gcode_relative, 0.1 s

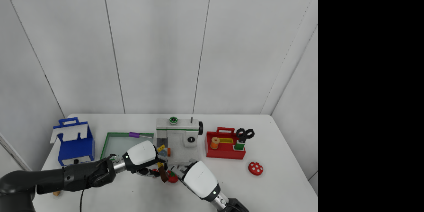R 370 -48 168, 36 67 -65, 22 62 76, 41, tips -61 121 175, -55 185 167, -41 122 106, -58 127 97, -85 124 93. L 397 1 136, -3 -56 -83, 40 -77 50, 21, tips -6 132 184, -6 173 179, 5 124 115, 24 130 113, 45 130 116. Camera 9 5 828, 74 1 -67, 0 -100 -1

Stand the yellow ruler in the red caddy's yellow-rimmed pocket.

T1 G91 G1 X-1.3 Y2.7 Z-1.1 A0.1 B-0.2 C0.4 S37.6
T2 G91 G1 X-1.0 Y-0.4 Z0.5 A-0.1 B0.0 C-0.2 S0.0
